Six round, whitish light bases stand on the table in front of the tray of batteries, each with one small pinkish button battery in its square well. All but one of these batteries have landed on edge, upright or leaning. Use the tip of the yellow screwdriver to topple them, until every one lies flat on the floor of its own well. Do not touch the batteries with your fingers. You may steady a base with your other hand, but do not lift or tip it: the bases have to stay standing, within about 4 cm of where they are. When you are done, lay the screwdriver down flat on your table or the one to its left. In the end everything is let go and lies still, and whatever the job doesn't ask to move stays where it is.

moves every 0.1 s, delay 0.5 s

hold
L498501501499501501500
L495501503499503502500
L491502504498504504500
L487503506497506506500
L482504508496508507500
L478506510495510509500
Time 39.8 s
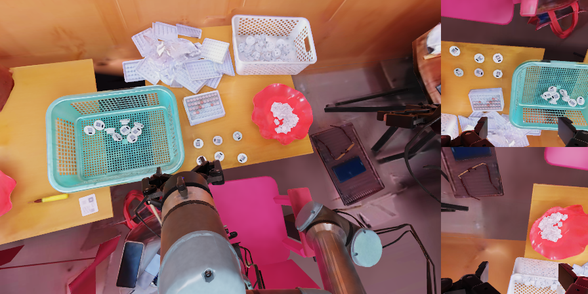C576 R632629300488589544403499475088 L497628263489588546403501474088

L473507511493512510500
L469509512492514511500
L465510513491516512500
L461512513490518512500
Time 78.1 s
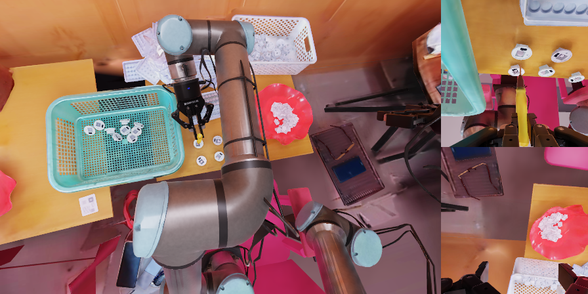C576 R632629300488589544403499475088 L508675290527550418595500531015

L499506503
L499504504
L499502506
L499501506
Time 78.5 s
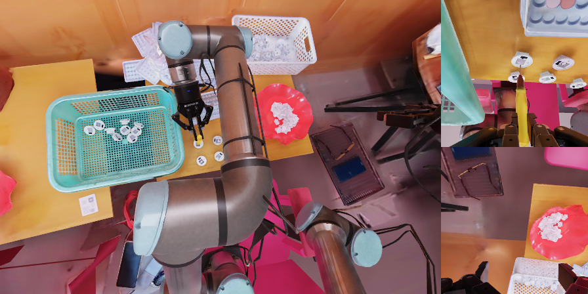C576 R632629300488589544403499475088 L508679290527550418595500531015

L499500505
L499499503
L499498501
L500495500
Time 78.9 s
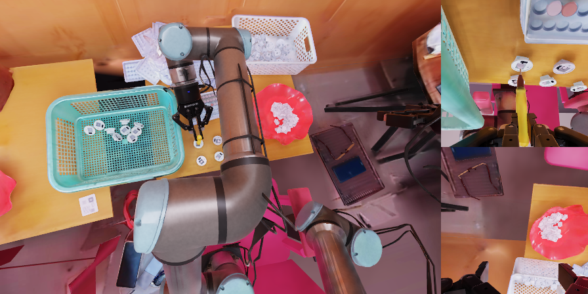C576 R632629300488589544403499475088 L508681290527550418595500531015

L500493498
L500492499
L500491499
L499491501
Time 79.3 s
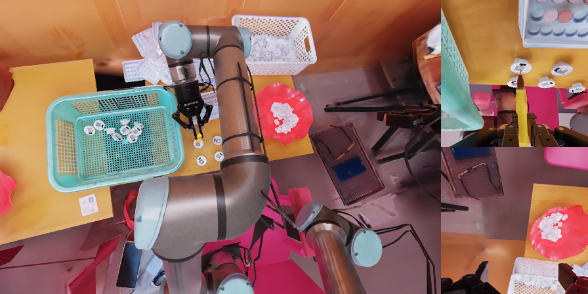C576 R632629300488589544403499475088 L508681291527550418595500531015

L499492503
L499495505
L499497507
L499501507
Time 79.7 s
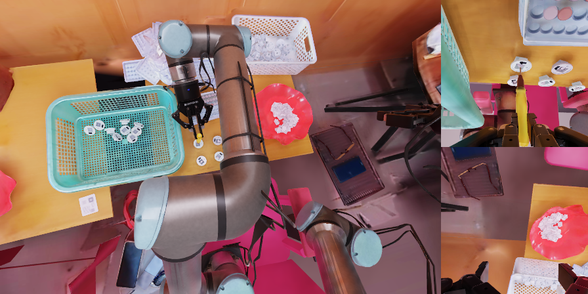C576 R632629300488589544403499475088 L508680291527550418595500531015

L499503507
L499504505
L499504503
L500503501
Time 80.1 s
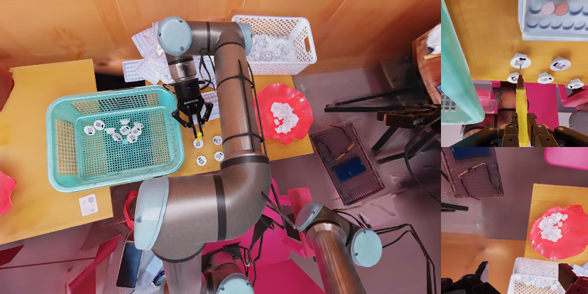C576 R632629300488589544403499475088 L508678292527550418595500531015

L500502499
L500501497
L500500496
L500499494
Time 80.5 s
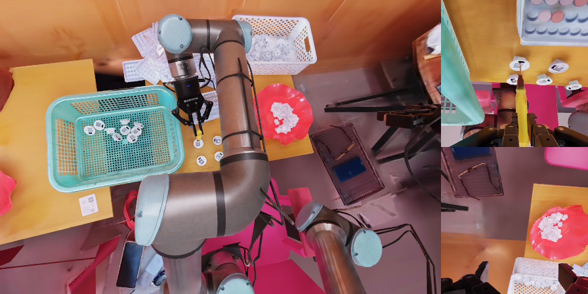C576 R632629300488589544403499475088 L508679293527550418595500531015

L500498493
L500498492
L500498492
L500500491
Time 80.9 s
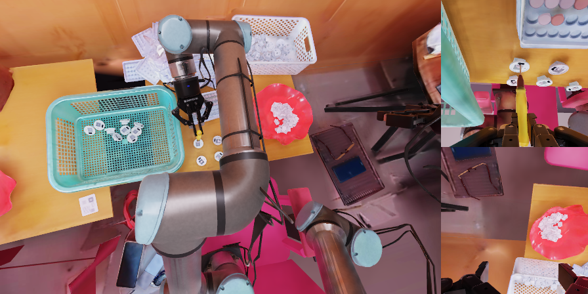C576 R632629300488589544403499475088 L508679293527550418595500531015

L500502491
L500502493
L500501495
L500497497
